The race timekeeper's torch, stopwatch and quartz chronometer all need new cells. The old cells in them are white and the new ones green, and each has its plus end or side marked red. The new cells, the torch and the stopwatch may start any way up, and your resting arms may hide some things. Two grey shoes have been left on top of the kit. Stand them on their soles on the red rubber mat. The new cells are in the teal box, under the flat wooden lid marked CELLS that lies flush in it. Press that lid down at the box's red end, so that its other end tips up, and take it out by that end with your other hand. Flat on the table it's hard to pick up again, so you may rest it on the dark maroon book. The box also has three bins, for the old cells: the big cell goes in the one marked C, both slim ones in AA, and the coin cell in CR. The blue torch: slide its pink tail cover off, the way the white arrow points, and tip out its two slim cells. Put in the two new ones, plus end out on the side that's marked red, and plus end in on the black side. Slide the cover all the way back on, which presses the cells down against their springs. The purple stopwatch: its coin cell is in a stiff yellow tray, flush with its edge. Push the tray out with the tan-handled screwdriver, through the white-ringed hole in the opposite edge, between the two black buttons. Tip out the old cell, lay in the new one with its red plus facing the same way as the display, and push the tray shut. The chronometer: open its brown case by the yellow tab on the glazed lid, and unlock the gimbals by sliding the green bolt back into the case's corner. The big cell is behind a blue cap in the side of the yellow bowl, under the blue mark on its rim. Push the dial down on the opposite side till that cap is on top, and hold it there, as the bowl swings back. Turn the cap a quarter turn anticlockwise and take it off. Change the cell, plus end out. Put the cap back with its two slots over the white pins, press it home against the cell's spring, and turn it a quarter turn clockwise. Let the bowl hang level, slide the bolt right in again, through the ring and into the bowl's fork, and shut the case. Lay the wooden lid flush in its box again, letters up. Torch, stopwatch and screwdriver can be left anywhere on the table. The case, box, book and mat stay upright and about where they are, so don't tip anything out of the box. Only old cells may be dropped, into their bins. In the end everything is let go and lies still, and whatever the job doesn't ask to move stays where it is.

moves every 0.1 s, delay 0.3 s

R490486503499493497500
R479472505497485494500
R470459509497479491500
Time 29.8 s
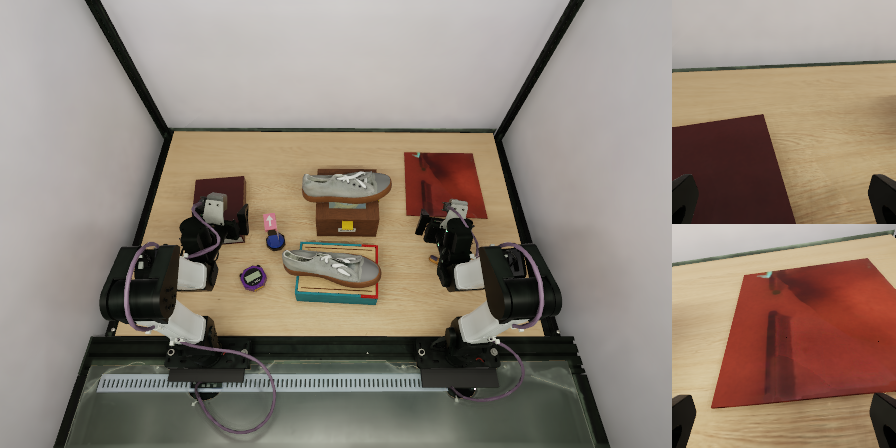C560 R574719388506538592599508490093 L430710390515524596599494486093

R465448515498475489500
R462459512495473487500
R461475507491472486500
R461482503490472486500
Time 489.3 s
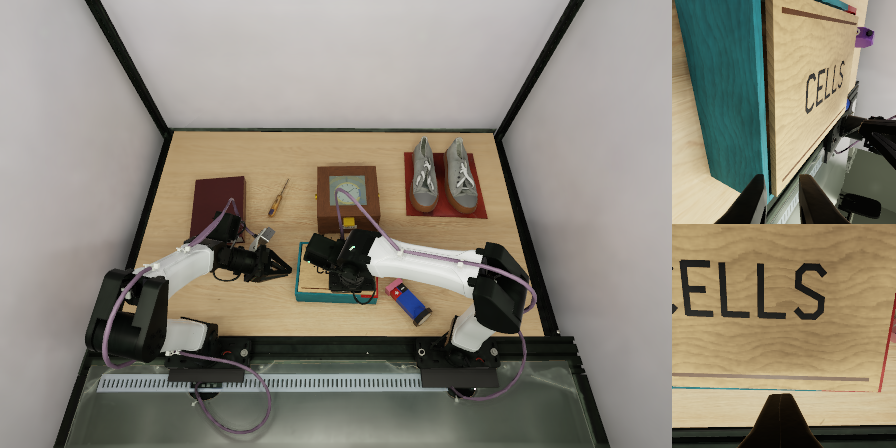C560 R509713333502599517600498500000 L472717342584554499554416501020

R494512503503502498500
R497511503503501497500
R499510502503501497500
R501508502503501497500
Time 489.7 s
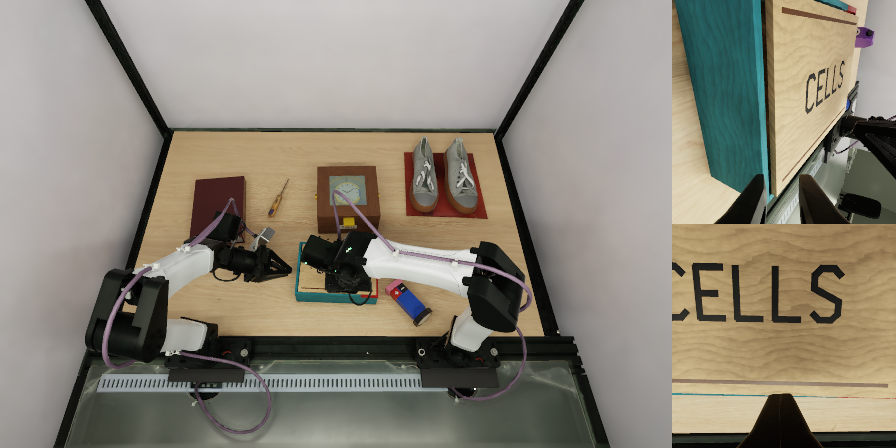C560 R506714333500598518600500499000 L472717342584554499554416501020

R502507502503501497500
R503507502502501496500
R503507502502501496500
R503507501502501496500
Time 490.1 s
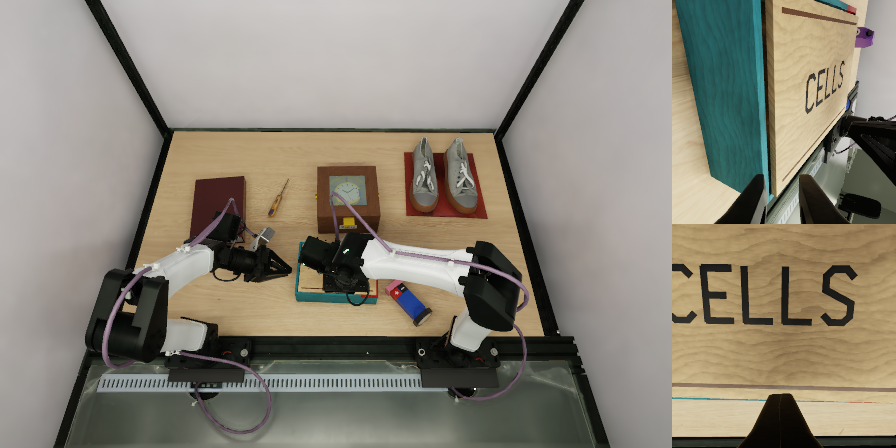C560 R505715334500598518600501499000 L472717342584554499554416501020

R503506501501500497500
R502503500
hold
hold
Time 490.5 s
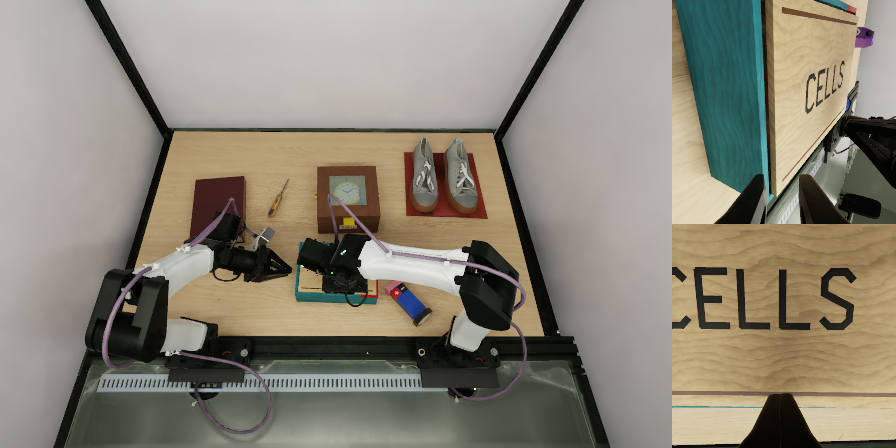C560 R506717334503598520600498498000 L472717342584554499554416501020

hold
R500503500
R500506500
R500509500
R500507500
R499504501
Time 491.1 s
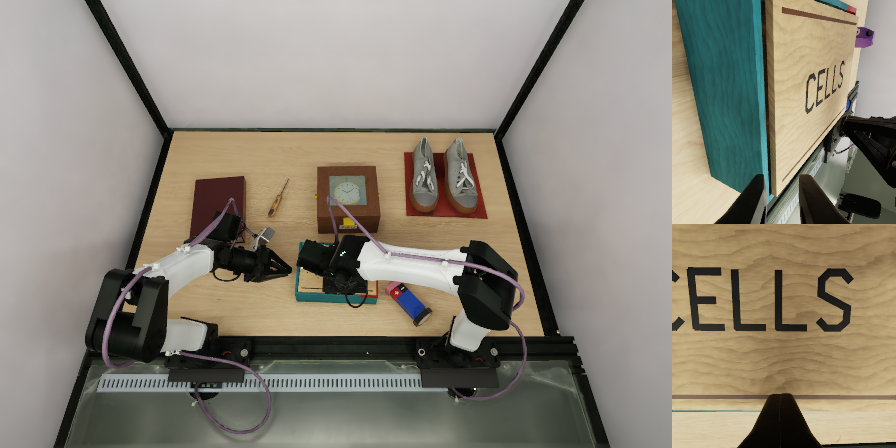C560 R506717334503598520600497498000 L472717342584554499554416501020

R498501501
hold
hold
hold
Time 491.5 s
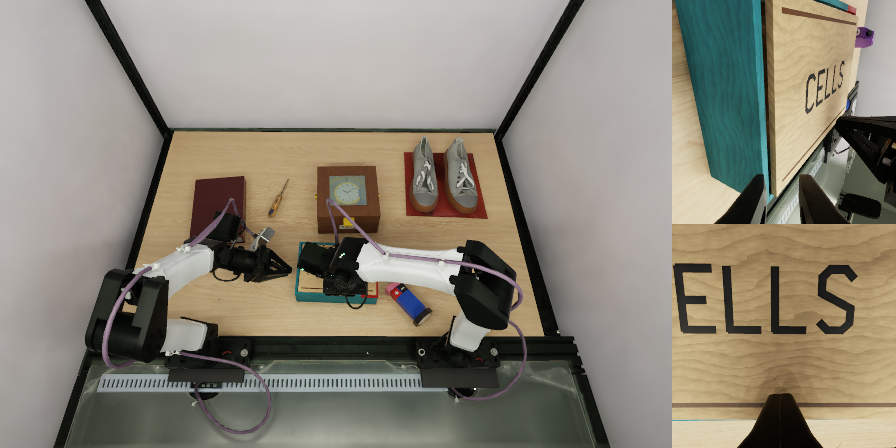C560 R506719334503598520600497498000 L472717342584554499554416501020

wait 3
R500501499
R500503499
R500504499
R500505500
R500505500
R500505500
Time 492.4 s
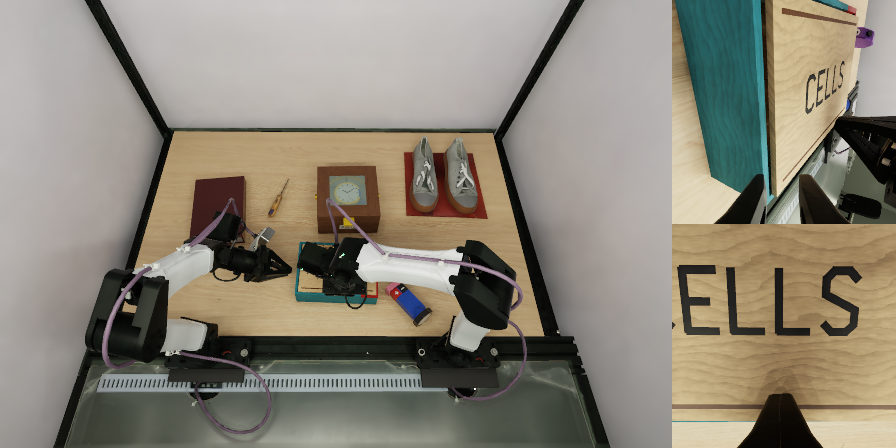C560 R506720334503598520600497498000 L472717342584554499554416501020

R500505499
R499505499
R499505500
R499506500
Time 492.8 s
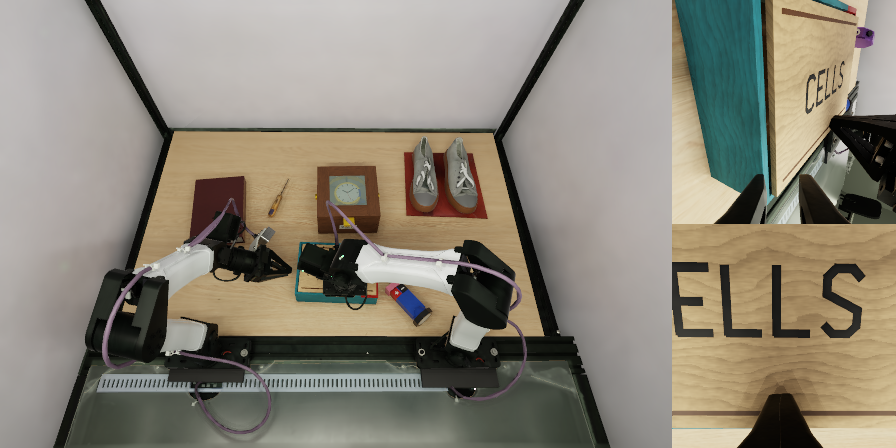C560 R506721334503598520600497498000 L472717342584554499554416501020

R500500500
hold
R500499500
R500498499
hold
R499494497498500500500
R498490494497500500500
R495490488493500500500
R491490483490500501500
R488492480488501502500
R489494478488501502500
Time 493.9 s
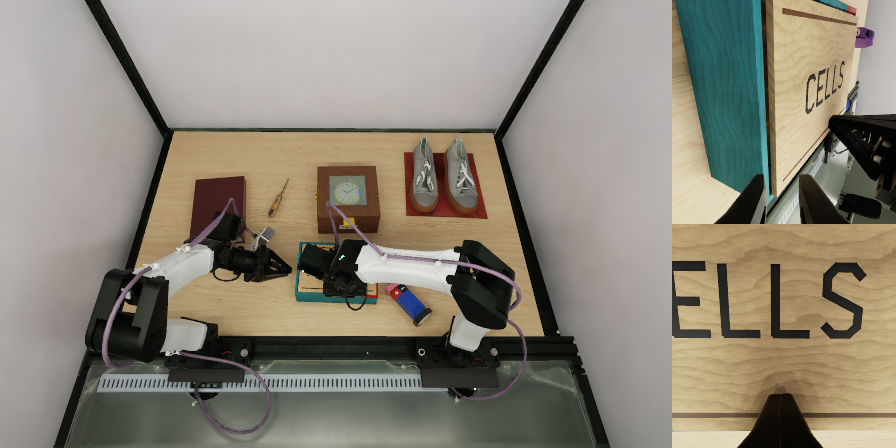C560 R506721333504598519600496498000 L472717342584554499554416501020

R490494479488501502500
R493493484491501502500
R493495487492501502500
R493497488493501502500
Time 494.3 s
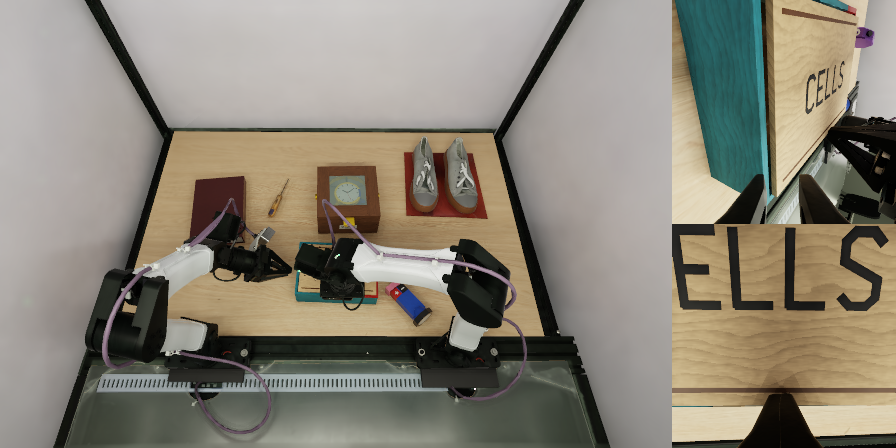C560 R504721330504599511600497499000 L472717342584554499554416501020

R493497489493501501500
R493499492495500501500
R494500495496500502500
R494498496497500502500
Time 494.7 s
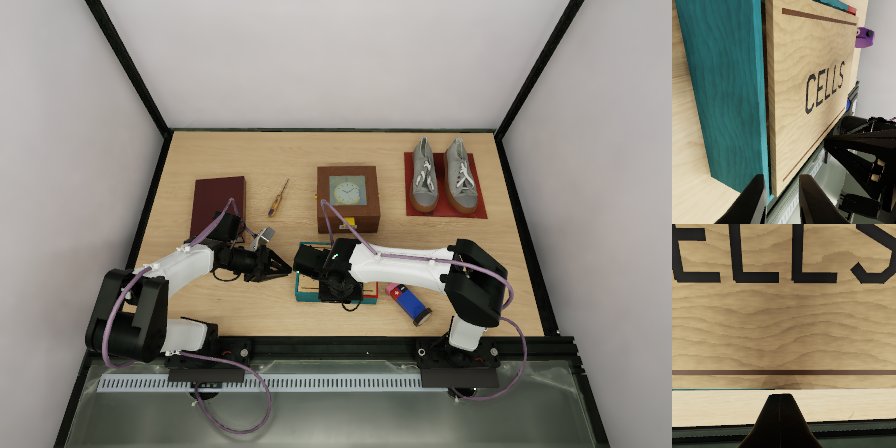C560 R503722327503600506600497498000 L472717342584554499554416501020

R494497496497500502500
R495497497497500502500
R495496497498500502500
R495495497498501502500
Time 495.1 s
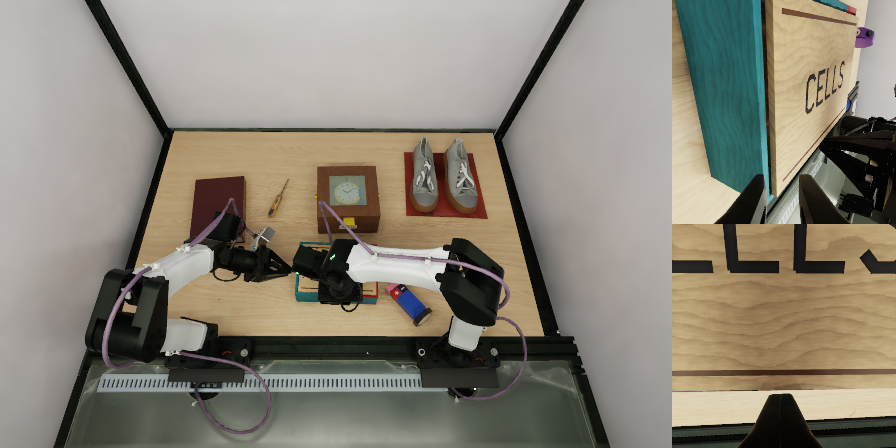C560 R503723327504600504600496498000 L472717342584554499554416501020

R495495497
R495495497
R494495499
R496496499
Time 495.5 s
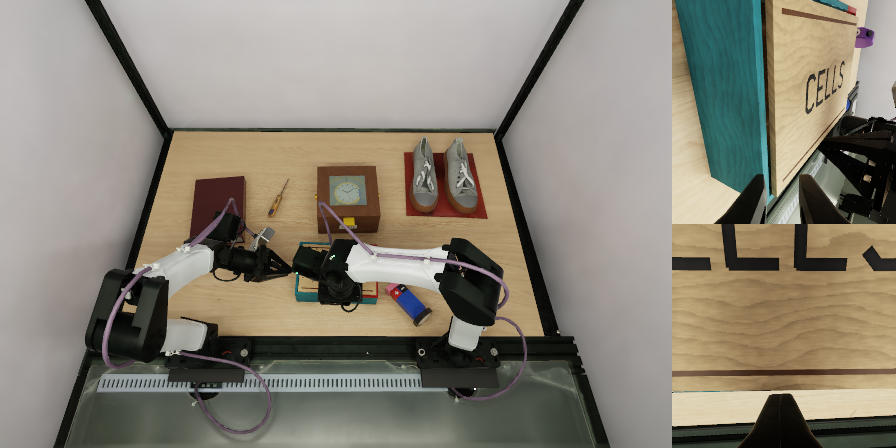C560 R503723326504600503600496498000 L472717342584554499554416501020

R498498499
hold
hold
hold
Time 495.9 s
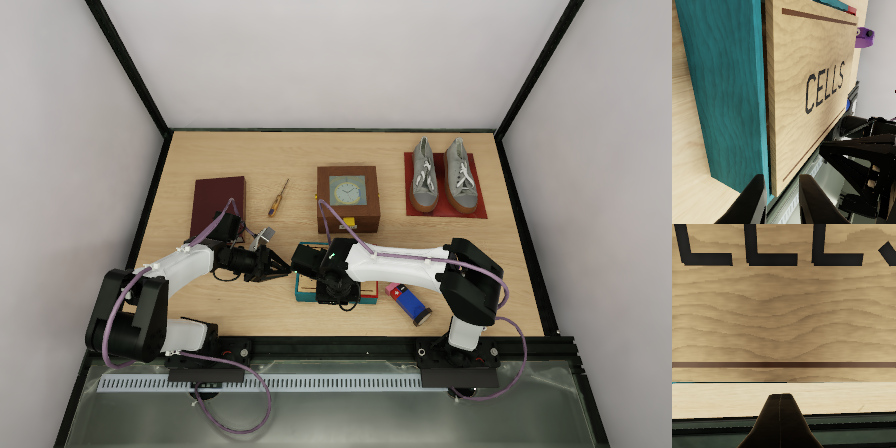C560 R502722326502600502600498498000 L472717342584554499554416501020

R501500501
R501500503
R501500504
R502501505
R502501505
R502501506
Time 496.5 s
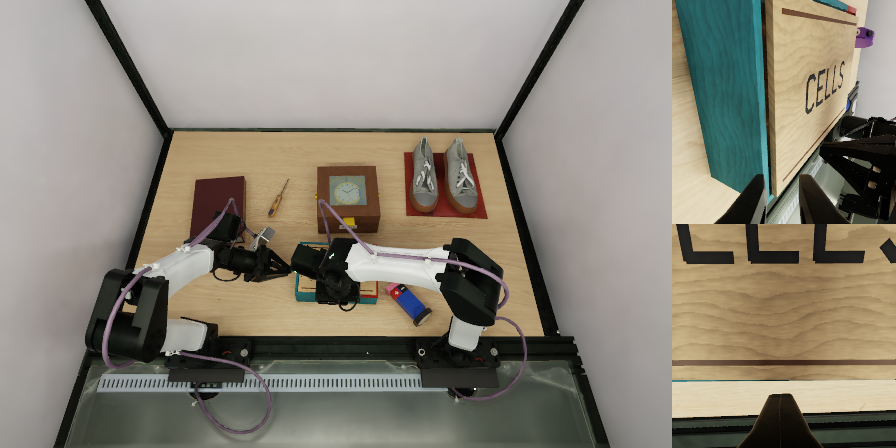C560 R501722326501600502600499497000 L472717342584554499554416501020

R502501507
R502501508
R503501508
R503501508
R503501506
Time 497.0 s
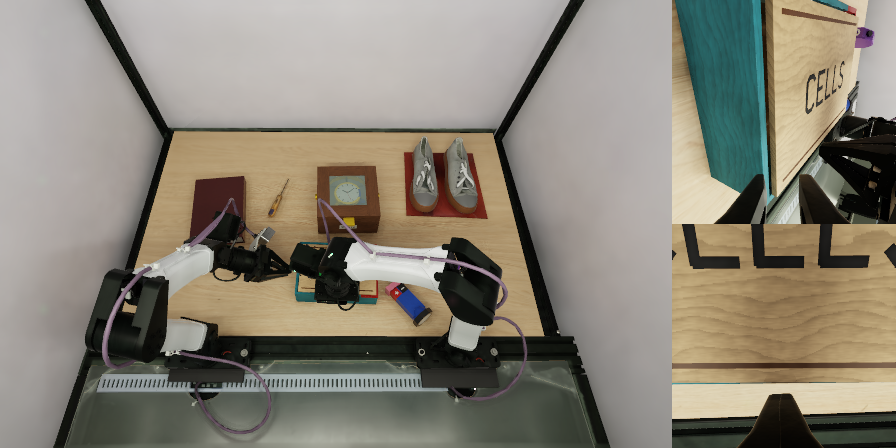C560 R501722327502600502600499497000 L472717342584554499554416501020

R502501505
R502501504
R502501504
R502501504
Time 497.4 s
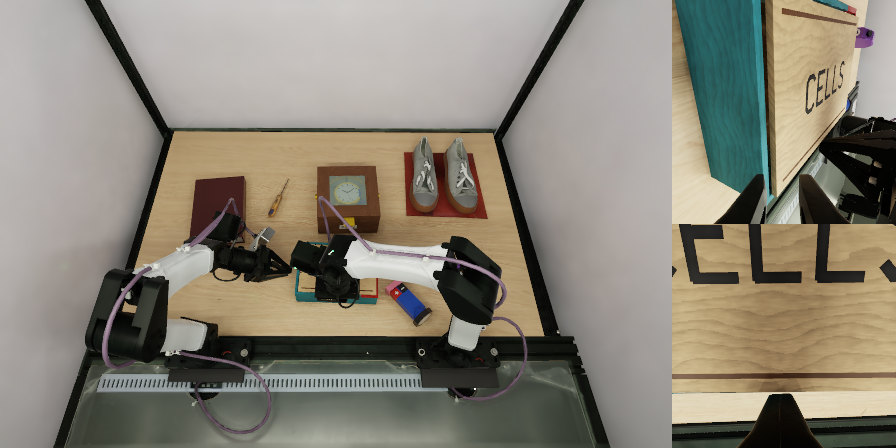C560 R501722328502600502600498497000 L472717342584554499554416501020

R502501504
R502500503
R502500502
R501500500
